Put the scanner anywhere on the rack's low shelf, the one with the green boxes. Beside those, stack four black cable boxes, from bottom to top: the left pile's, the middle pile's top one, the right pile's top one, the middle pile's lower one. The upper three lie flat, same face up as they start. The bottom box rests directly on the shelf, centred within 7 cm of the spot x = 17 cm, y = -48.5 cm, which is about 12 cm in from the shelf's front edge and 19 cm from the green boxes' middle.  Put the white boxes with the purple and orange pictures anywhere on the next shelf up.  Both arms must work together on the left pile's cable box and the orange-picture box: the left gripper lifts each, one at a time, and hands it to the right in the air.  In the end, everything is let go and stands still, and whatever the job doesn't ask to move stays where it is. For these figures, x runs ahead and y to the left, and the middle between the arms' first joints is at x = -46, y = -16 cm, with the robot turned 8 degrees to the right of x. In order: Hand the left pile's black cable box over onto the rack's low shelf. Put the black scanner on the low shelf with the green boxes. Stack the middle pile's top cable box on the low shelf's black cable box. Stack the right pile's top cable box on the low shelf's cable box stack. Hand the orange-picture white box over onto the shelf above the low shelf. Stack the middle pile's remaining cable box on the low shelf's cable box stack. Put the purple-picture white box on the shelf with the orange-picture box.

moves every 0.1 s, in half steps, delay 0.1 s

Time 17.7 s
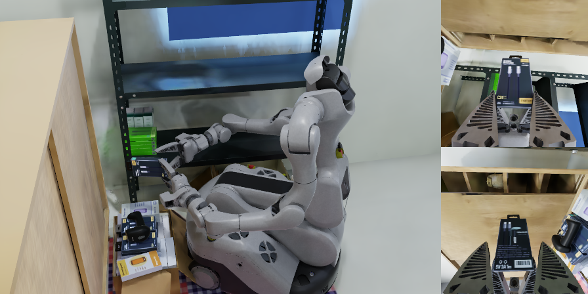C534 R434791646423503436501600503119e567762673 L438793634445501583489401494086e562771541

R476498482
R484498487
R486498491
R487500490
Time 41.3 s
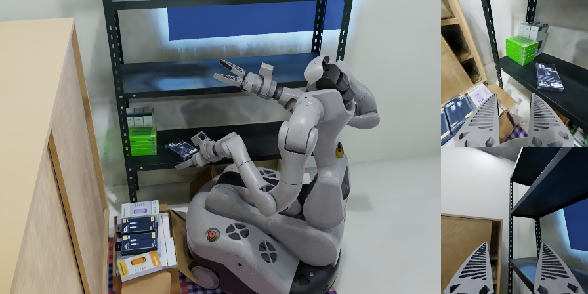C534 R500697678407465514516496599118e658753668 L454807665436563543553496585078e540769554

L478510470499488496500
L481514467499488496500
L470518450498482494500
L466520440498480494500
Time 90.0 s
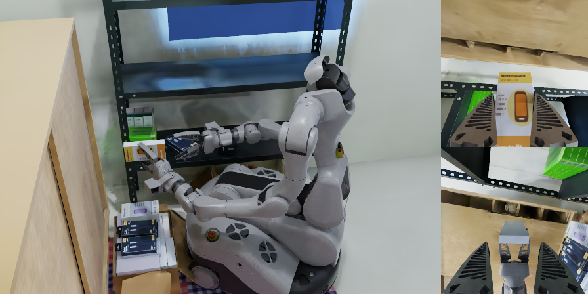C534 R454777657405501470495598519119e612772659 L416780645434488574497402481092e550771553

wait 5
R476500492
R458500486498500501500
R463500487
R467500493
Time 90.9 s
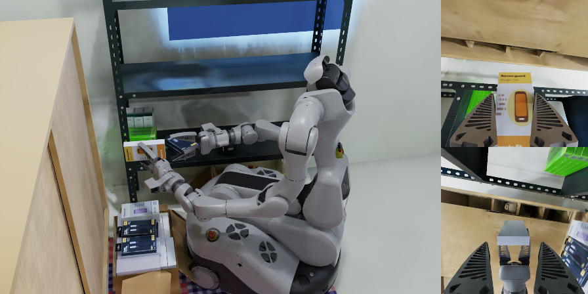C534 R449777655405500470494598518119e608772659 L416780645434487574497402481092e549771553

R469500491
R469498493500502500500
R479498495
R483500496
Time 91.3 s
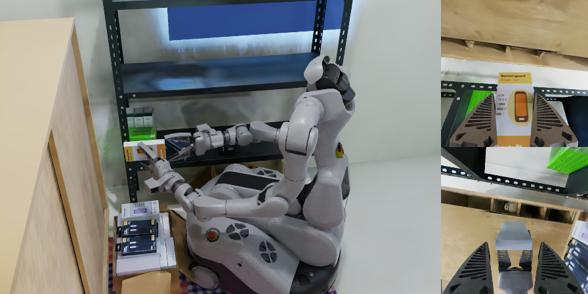C534 R444777654405500470494598518119e604772658 L416780645434487574497402481092e549771553

R483502496
R483502496
R486502497
R488504496
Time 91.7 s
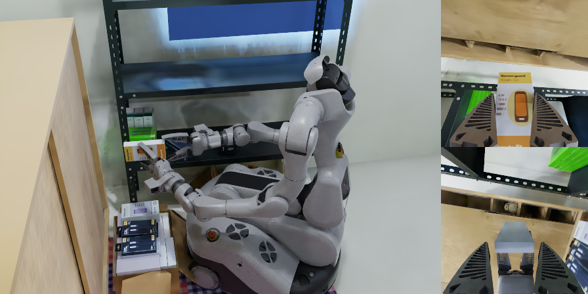C534 R441777653405500470494598518119e601772658 L416780645434487574497402481092e549771553

R488504496
R488502496
R493502498500500500460
R496502500499500498460
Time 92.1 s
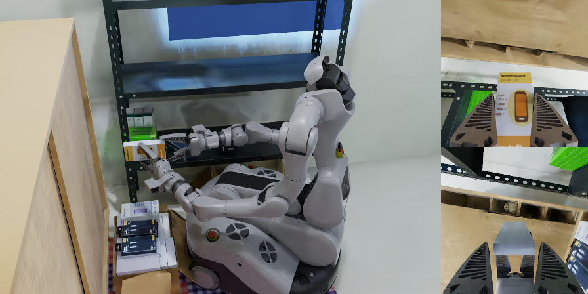C534 R439777652405500470494598518101e600772658 L416780645434487574497402481092e549771553

R497500499500500500461
R499500498500502500461
R500500500500502500461
hold
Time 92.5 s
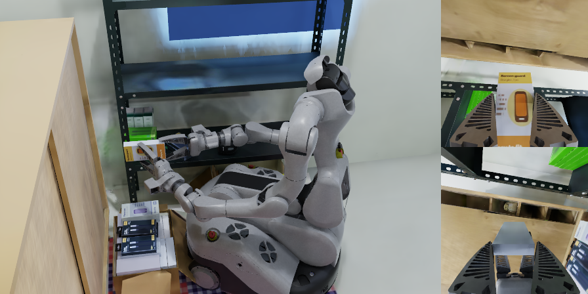C534 R439777652404500470495598518101e599772658 L416780645434487574497402481092e549771553

hold
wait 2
L501500502500500500520
L501500502500500500520
L500500500500500500519
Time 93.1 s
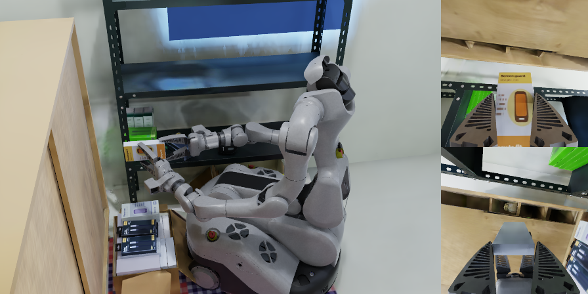C534 R439777653404500471495598518101e600772657 L416780645434487574498402480107e549771553

hold
hold
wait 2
L508506471
L517512444
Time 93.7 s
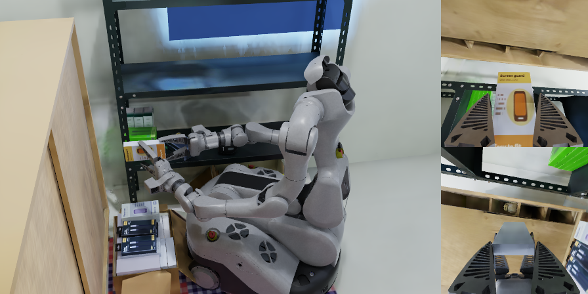C534 R439777652404500471495598518101e600772657 L416779643434486574498402480111e551771551

L522518429
R506476504516504502490 L525534437484500498500
R513452510532510505490 L522548442473500496500
R515438516535512508490 L522554451466500496500
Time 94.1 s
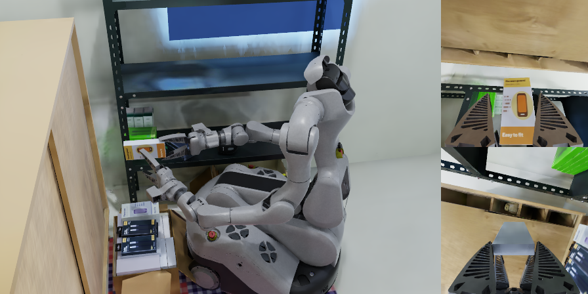C534 R440773653403502474494596529101e602772657 L420785631433494574496401489111e555771545

R517440515534514506490 L520558458462500496500
R517440515536514505490 L519560460459500494500
R517438517537514507490 L518560459459500494500
R516438519537514507490 L517560457459500494500
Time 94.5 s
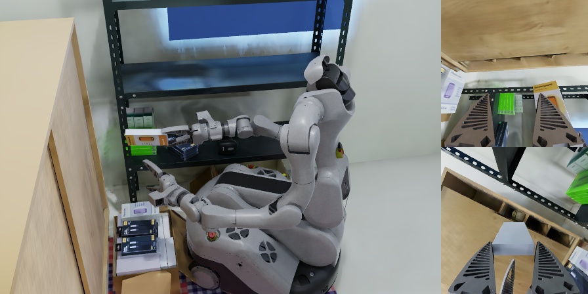C534 R443760655401503484493584553101e607772656 L424794623434515573493401514111e560770539

R517440517536512505490 L516560457459500494500
R515438518536512505490 L516560457459500494500
R515438516537514507490e506500504 L517558457460500496500
R514438514537514507490e504500505 L518558459460500496496
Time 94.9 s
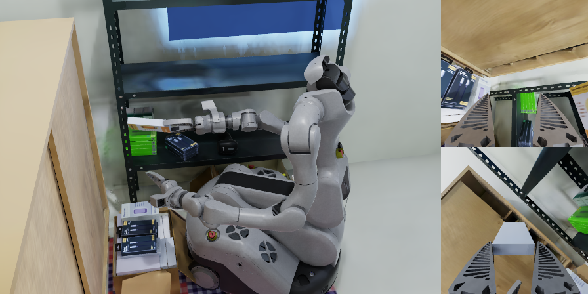C534 R447748657400502494496567574101e610772658 L426805615435537566489409540111e563769536

R516438513534512506490 L518560459459500494500
R517438515537512507490 L516558459459500494500
R515438516539512506490 L516556457459500494500
R514440514539512506490 L515554456460500496500
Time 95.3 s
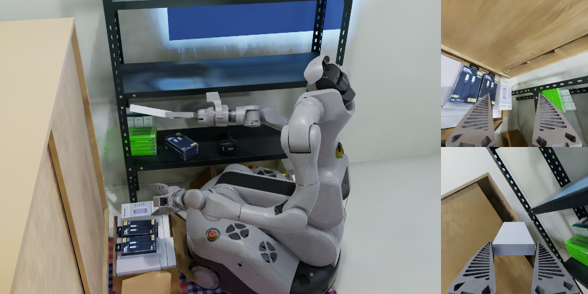C534 R450736659400498502501546589101e610772661 L430816607437556553486424564107e563769534

R513436516539514506490 L515554456460500496500
R511440523536514505490 L517556455461500494500
R509442533534516504490 L515554456461500494500
R501450551532520498490e458500512 L511548457462500496500
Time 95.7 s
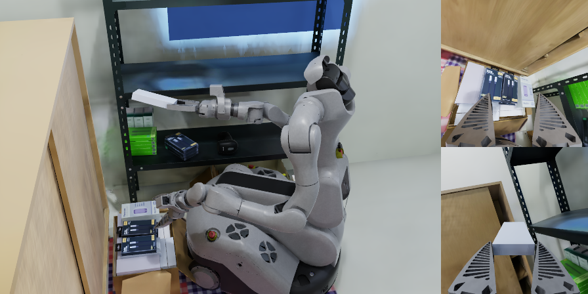C534 R453725662401493511509522597101e606772666 L434827599440571536483445582107e561769534

R495458564526522494490 L510546460463500497500
R496470549516516496490 L505528470476500499500
R491476555511516496490 L502524473480500499495e497506520
R489482571512520493490 L505532468475498497495e498508527
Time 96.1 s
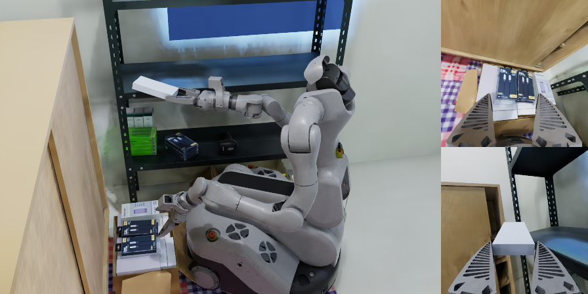C534 R452720671402495520520509598101e597772667 L435833594441577522484462591105e559769536

R486480585514524492490 L511536474474498495500
R480484581510522492490 L509534473473500498500
R476484580506522489490e430484469 L508536467473500498500
R473486579506522489490e425480463 L508536465473498498500e498508533
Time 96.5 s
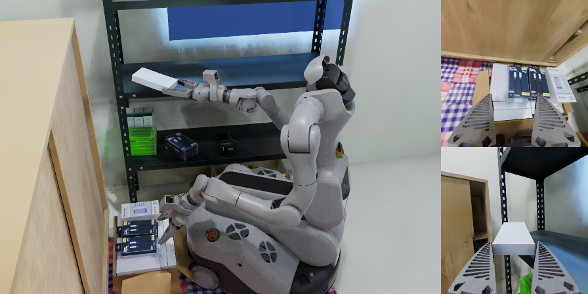C534 R448717686406499535535500594101e587770665 L438840590443582508483479596102e558770540

R481490546502512493490 L501520476482498498500e504508537
R473494541497510493490 L506522493488500496500
R462498556496514491490 L502530482484500498500
R455498565496516489490 L503538475482498498500
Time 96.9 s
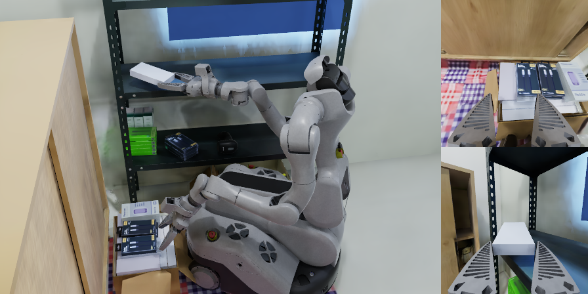C534 R442716695410505543543498590101e575766660 L439845587444583498483491598102e557771545

R469494542497510493490e445470474 L498522477487498499500e505506528
R471496537497510493490e449468473 L492524486494498500500e505506530
R466506539494512491490 L494534502
R465504544494512491490 L492536497
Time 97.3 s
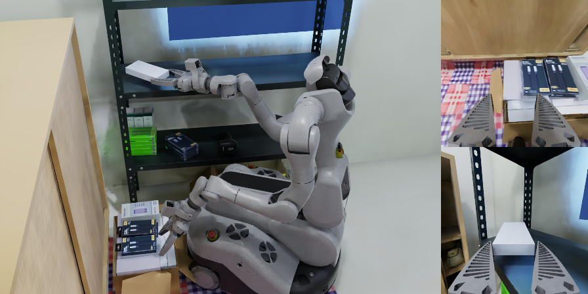C534 R435717703414512549549498587101e564760656 L438851584445583493482496598102e556771548

R474500538495510493490 L490526491496500500500
R485498527498506494490 L492514490
R495508515 L493504494e503502514
R500516511 L493500494e508502516
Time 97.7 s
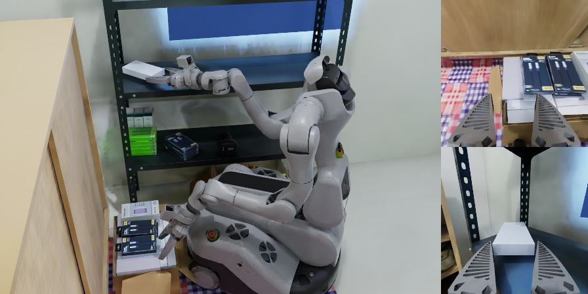C534 R431717707416516552552498585101e558756655 L437855583445583492482498598102e555771548

R500520511
R501518508
R500516506 L500500494
R500512504 L500500494
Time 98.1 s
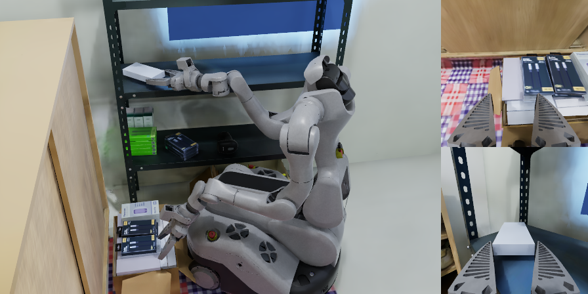C534 R431721708416516552552498585101e560757655 L437855584445583492482498598102e556772550

R500512506
R502510506
R502512506
R501508504 Le508502510
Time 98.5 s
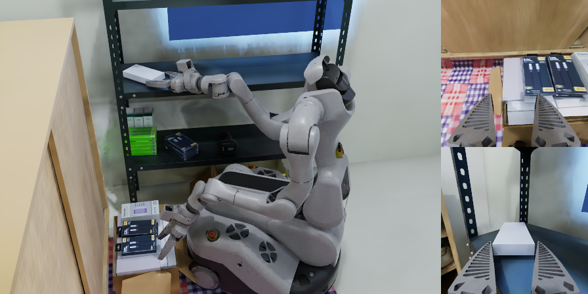C534 R430723708416516552552498585101e561758656 L437855584445583492482498598102e556772550

R502504506 Le508502510
R502500506 L501498504
R500500506 L499498503
R500500506
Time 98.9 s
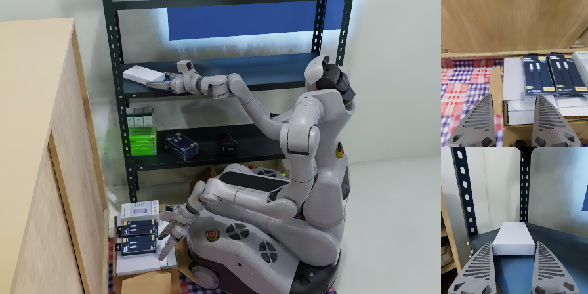C534 R431723708416516552552497585101e561759656 L437855583445583492482498598102e556772551

R502500506
R502500506
R502498506
R502498506
R502498506
R502498506
R502498506
R502498506
R501498504
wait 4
R500500500500502500520 L500522500500500496500
R500500500500502500520 L499542498499500492500
R497502497500500500519 L500544494
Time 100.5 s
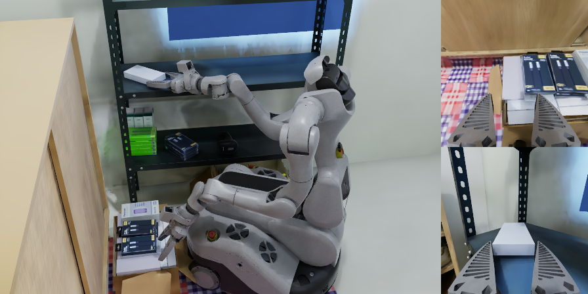C534 R431723709417516553554498584115e561759655 L437859584448585492482499598102e555772552

R497504499 L498536494
R518490485 L494526491
R538476470 L489518489
R550472463 L485506482
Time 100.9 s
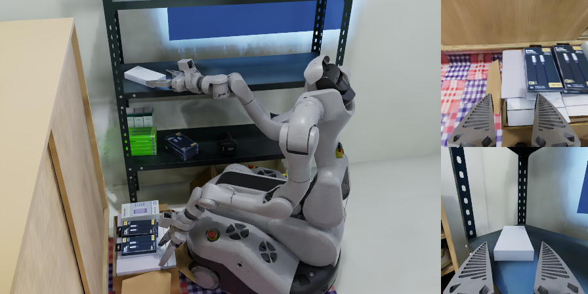C534 R434719707417515553554498584118e562759654 L436865583448585492482499598102e552771551

R553474466500498500500 L485502478
R559478481502494506500 L487500477
R567484495506492509500 L490502480
R566490498507492508500e564538516 L492502484
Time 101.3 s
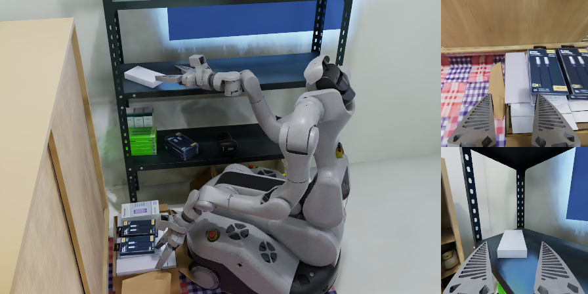C534 R446712703415509552552499586118e568762653 L433865579447585491482499598102e550771550

R566492500507492508500e574538518 L492502486
R567494502506490510500 L493502488
R569492507507492512500 L495502487
R548498501505494507500 L498502490
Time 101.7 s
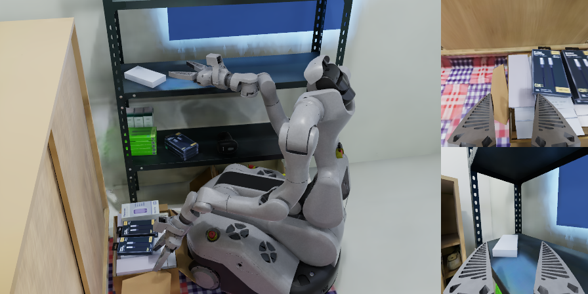C534 R460707705412499548548500588118e582768658 L431865576447585491482499598102e549771549

R547498499505492507500 L496502491
R556490502506490510500 L496504489
R568490504509490512500 L495502487
R546500497505494507500 L496502491
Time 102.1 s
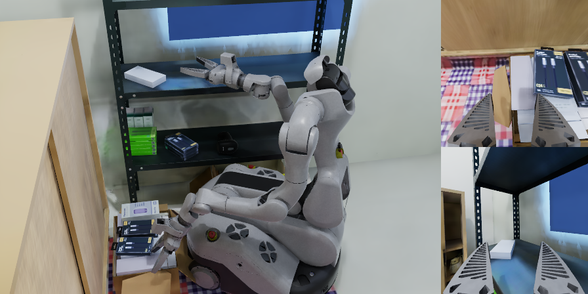C534 R472703707410489543544499590118e598772663 L430865574447585491482500598102e548770548

R545502495505494507500 L504492499
R556492500506490510500 L512482504
R567492502507490512500 L516476507
R545504495504492505500 L516486507
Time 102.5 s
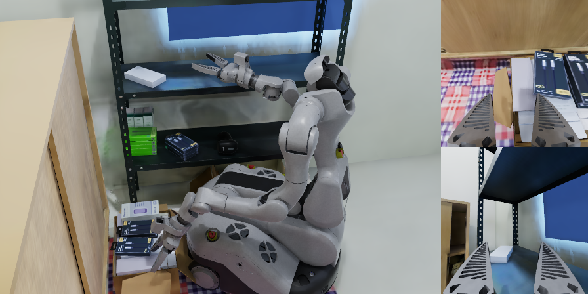C534 R483700708410479539540499592118e618771665 L431861574447585491482500598102e549770548

R543506496504492505500 L505488513
R556494502506492509500 L497486519
R567494502504490511500 L491480525
R544504498502492506500 L493484520
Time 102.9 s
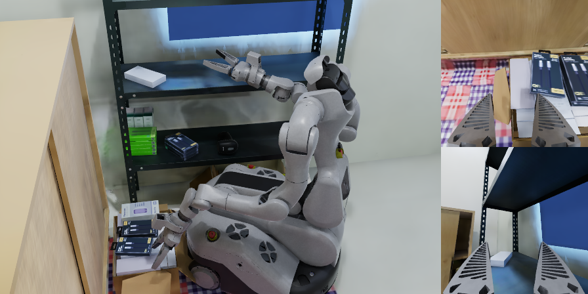C534 R495696708410470533535497594118e638765662 L430859577448585490482500598102e548771550

R544506502502494506500 L487490533
R555496504504492509500 L481496546
R559496507504492509500 L478496549
R546504508502494506500e555458481 L480496536
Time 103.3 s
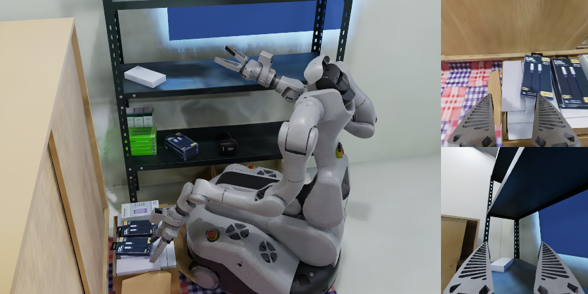C534 R505693709411462527531496595118e651758657 L427858584448585491482499598102e545770554

R524510506e531474497 L482496531
R504512500 L483496528
R498510501 L486496525
R498508501 L488498520
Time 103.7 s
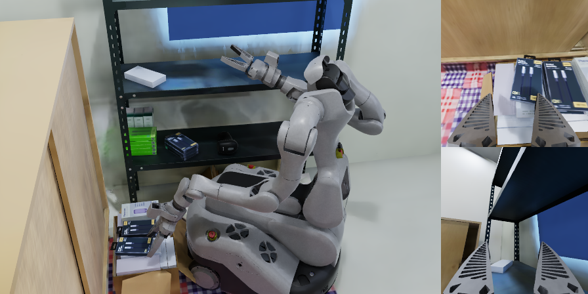C534 R509693709412461526530496595118e656754656 L424857590448585492482499598102e541769558

R498508501 L491498516
R498508501 L494498511
R498508501e507496512 L495498510
R498508501e508496516 L495500508
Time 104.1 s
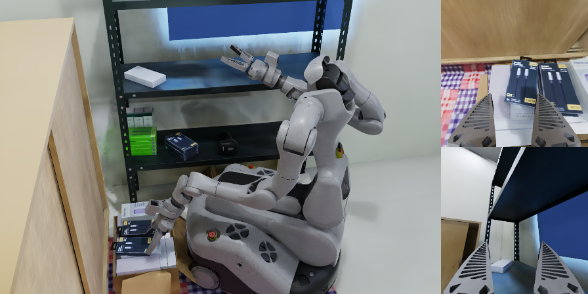C534 R509693709412461526530496595118e657753656 L423857593448585492482499598102e538768560

R498506501 L495500508
R499506503 L495500508
R499506503 L498500505
R499504503
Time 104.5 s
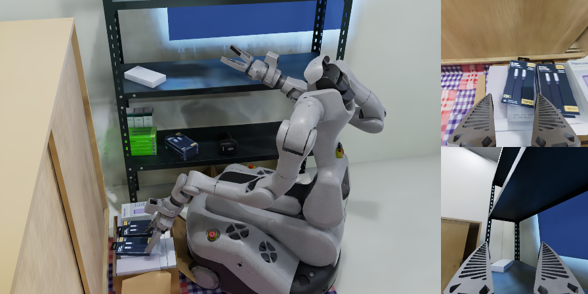C534 R508694709411461526530496595118e657753657 L422857595448585492482499598102e537768561

R499504503
R499506503
R499506503
R499504503
R499504503
R499506503
R499506503
R499504503
R499504503
R499504503
R499506503
R499506503
R499504503 L497506503501514502500
R499504503 L495512504500528504500
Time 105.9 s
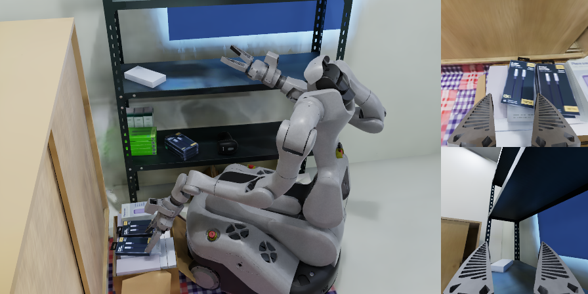C534 R509694709411461526530496595118e657753657 L421857597447585494486498599102e537768559

R498504501 L499520492497524503500
R498504501 L501522487497516503500
R498504501 L502522493500508500500
R498504501 L502522493
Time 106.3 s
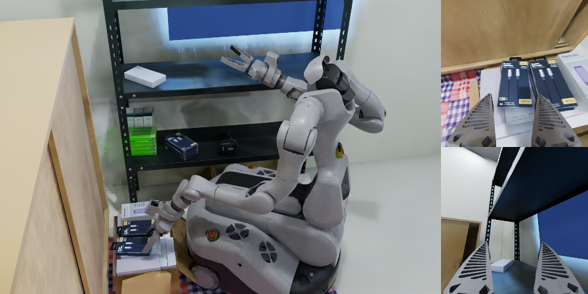C534 R509694709411461526530496595118e657753658 L421861597445583500499499600102e536767554

R498504501 L501512497
R498504501 L498508501
L498510501
L500512500
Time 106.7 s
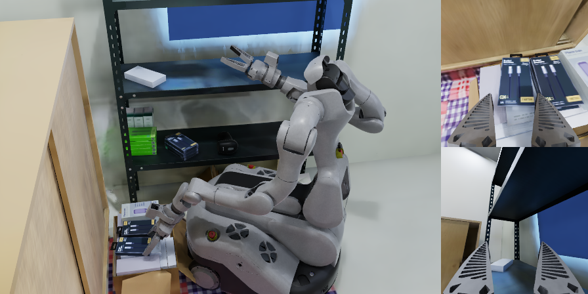C534 R508694709411462526530496595118e657753658 L421863596445584500498499600102e536767553

L498512501
L498512501
L498510501
L499506498
